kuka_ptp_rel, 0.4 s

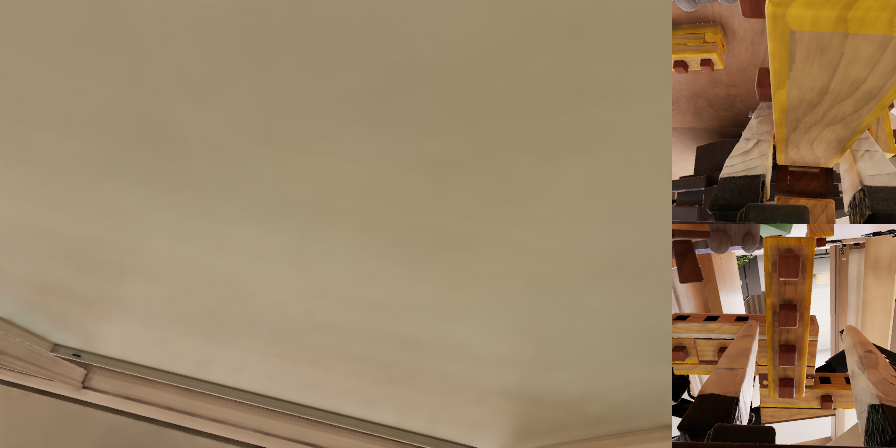R joints 10 130 -41 -54 64 88, 134 -119 115, -15 94 -31, -99 -12 12, 49. L joints -51 122 -94 29 21 -51, 178 -9 166, -44 -16 -88, 14 -98 10, 31. Camera 521 97 952, -45 -9 -89, -19 98 0

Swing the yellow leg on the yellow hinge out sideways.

R: PTP_REL {A1 0.14, A2 -0.12, A3 -0.15, A4 0.08, A5 -0.08, A6 -0.08}
R: GRIP(50.0)
L: PTP_REL {A1 0.00, A2 0.22, A3 -0.65, A4 0.68, A5 0.05, A6 0.01}
L: GRIP(0.0)
